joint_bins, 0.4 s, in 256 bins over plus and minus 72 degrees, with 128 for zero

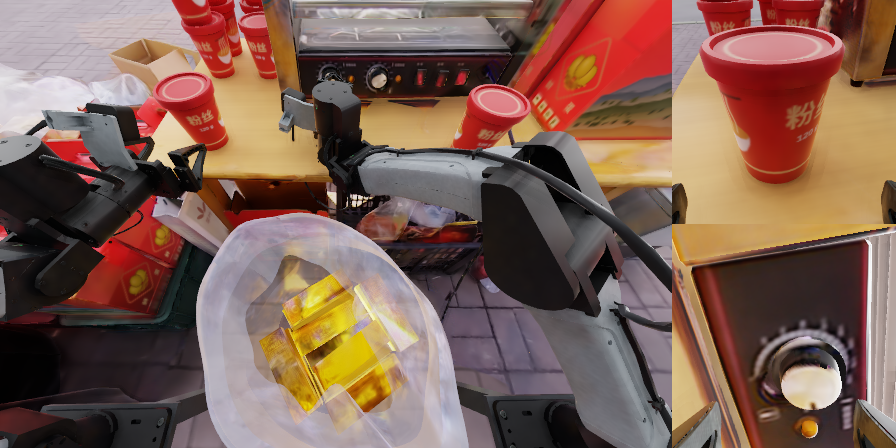R joints 39 147 112 33 38 -81, 595 1 59, 100 3 -2, 3 -14 99, 65. L joints -10 84 31 44 1 0, 419 275 72, 97 -18 -16, -18 -98 1, 98. Camera 109 -1 344, 49 -1 -87, -2 -100 1

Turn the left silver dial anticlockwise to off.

130 123 119 133 130 201 170 128 128 128 128 128 128 255
